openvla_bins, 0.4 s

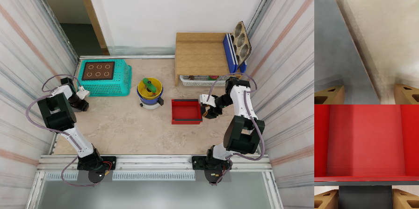R 247 33 904, -56 39 73, 3 -87 49, 44. L -475 18 1075, -8 37 92, 94 34 -6, 44. Camera 960, -1 -48 -88

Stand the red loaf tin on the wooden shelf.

128 128 128 128 128 128 0 131 131 132 135 108 97 121
